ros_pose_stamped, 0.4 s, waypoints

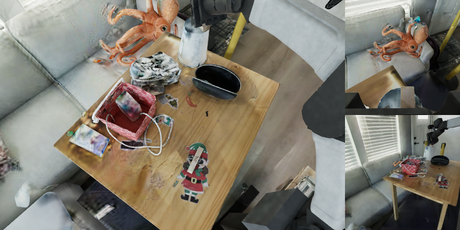R 599 -179 155, 79 -23 -57, -28 -96 0, 44. Camera 255 230 545, 34 -30 -89, -65 -76 1
pose: {position: {x: 0.5992, y: -0.1785, z: 0.1554}, orientation: {x: 0.877, y: -0.127, z: 0.460, w: 0.066}}
gripper: {position: 0.0445}

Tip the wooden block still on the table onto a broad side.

pose: {position: {x: 0.5960, y: -0.1760, z: 0.1781}, orientation: {x: 0.878, y: -0.131, z: 0.456, w: 0.066}}
gripper: {position: 0.0443}
